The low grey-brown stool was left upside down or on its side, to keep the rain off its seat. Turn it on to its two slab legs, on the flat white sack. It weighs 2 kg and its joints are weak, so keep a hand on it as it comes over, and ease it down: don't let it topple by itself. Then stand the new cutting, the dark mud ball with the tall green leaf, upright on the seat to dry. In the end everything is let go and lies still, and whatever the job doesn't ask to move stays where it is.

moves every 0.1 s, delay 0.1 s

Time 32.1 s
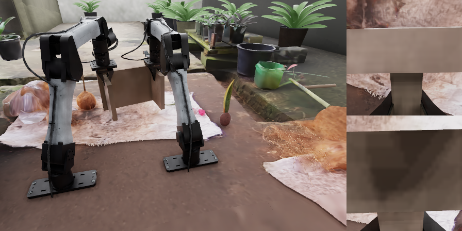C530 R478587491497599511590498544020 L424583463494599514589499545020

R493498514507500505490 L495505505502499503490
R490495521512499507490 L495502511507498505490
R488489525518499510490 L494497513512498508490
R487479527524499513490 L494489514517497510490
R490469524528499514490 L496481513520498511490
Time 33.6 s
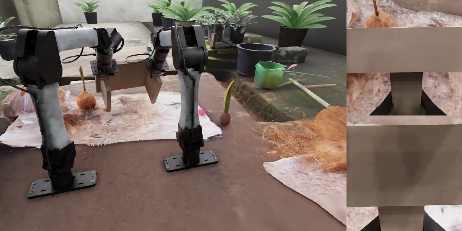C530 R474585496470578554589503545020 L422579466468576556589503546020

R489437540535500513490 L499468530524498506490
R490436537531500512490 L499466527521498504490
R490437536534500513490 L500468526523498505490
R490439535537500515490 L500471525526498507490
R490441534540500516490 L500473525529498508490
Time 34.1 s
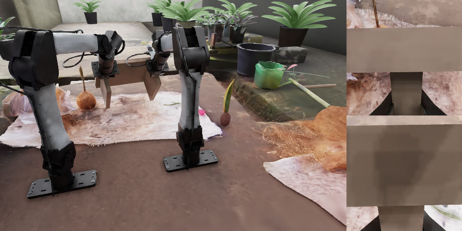C530 R474585498466571562589503545020 L421579468465568564589503546020

R490439535541500517490 L500472526530498508490
R491433535539500515490 L500466527527498506490
R492426535537500514490 L501460527525498505490
R492421534535500512490 L501455525523498503490
R493421532534500511490 L501457524522498502490
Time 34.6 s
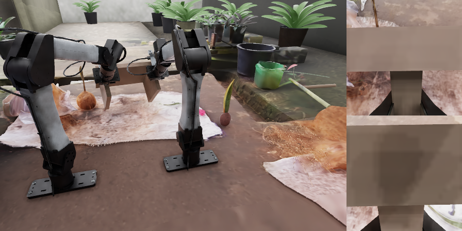C530 R473589499463563568589504545020 L420582469461560570589504545020

R493425529532500510490 L502460521520498501490
R494427528531500510490 L502462520519498501490
R493429527531499509490 L502464519518498500490
R492434527533499511490 L501469519521498501490
R491442526534499512490 L500477518522498502490
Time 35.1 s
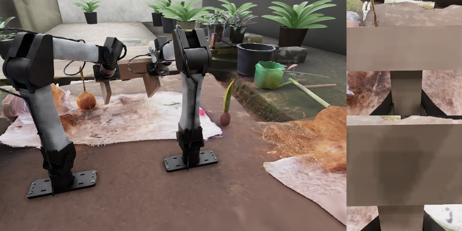C530 R473585502461558572589504545020 L421578471460554574589504545020

R490451525534499512490 L499485517522498502490
R491460522533499512490 L499493515520498502490
R492463521532500512490 L499495515520499502490
R492462521532500512490 L499494515520499502490
R491460521533499513490 L497492515520499503490
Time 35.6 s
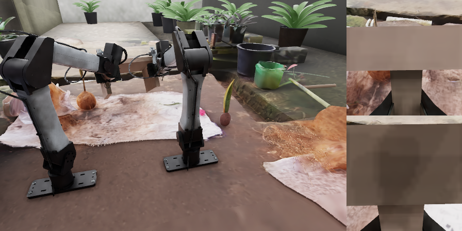C530 R473584504458544580589503545020 L420579473457539581589502546020

R490459521533499513490 L496490515520498503490
R489462521533499514490 L496492515520498503490
R489465520532499513490 L497495515519499503490
R492469519531500513490 L498499516518500502490
R495472517530501512490 L499502516518501501490
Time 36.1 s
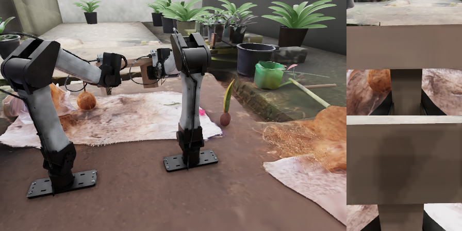C530 R470583507454528584588503547020 L419579474453523585588502548020

R497472515530502512490 L500502515517502501490
R499471513530502512490 L500501515518502501490
R500469512530503513490 L500499514518503502490
R501468510531503513490 L500497514519504502490
R501472509530504512490 L500504513518504500490
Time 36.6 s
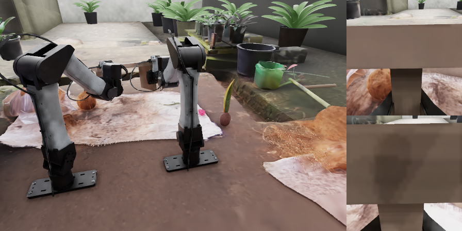C530 R468588510450516585587503550020 L418583475450510586586503550020

R502478508529504512490 L500510513517505499490
R504490506525505510490 L500521512513505498490
R506500504521506509490 L501530510509506498490
R507497502519506508490 L502526509507507497490
R508494501519506508490 L502523508507507497490
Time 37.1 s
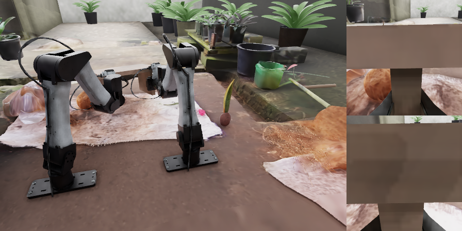C530 R466597512448509585585503552020 L417593477448503585585502552020

R509491501520507508490 L502520508507507497490
R509493501519507507490 L502523507507507498490
R510497500518507507490 L502526506505507498490
R511495498517507507490 L503523504505507498490
R512492497518507507490 L503519502505507498490
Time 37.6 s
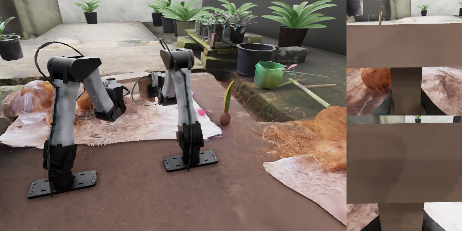C530 R466606513447510584585503553020 L417602477447503585585503553020

R512499495515507506509 L505523500503507499509
R513504493513507506500 L506526499502508500500
R513508492511507506500 L507529498500508500500
R514516491508507504500 L507529499498509501500
R514519491507507503500 L507532499497509501500
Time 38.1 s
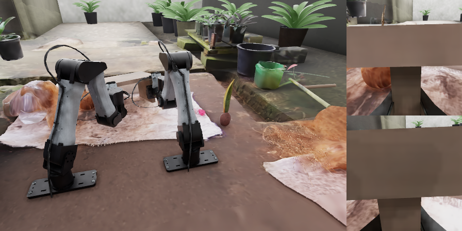C530 R465606513447503585585503553020 L417604476446499584584500554020

R514520491506507502500 L507533498496509501500
R514523491505507502500 L507535498495510501500
R514525491503507501500 L507536498494510500500
R514527490503507501500 L507538498493510501500
R515529490502507501500 L507539498493510501500
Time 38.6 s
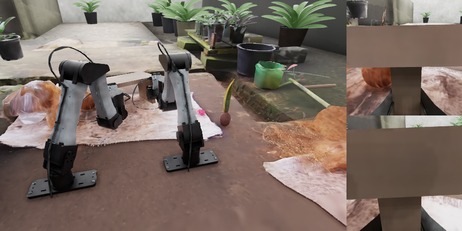C530 R466607512447501585585503553021 L417605476445497584584500555020

R514528490502507501500 L507539498493510501500
R514528491501507500500 L507538498492510501500
R514527491501507500500 L507537498492510501500
R514527491501507500500 L506537499492510501500
R514527491501507500500 L506537499492510501500
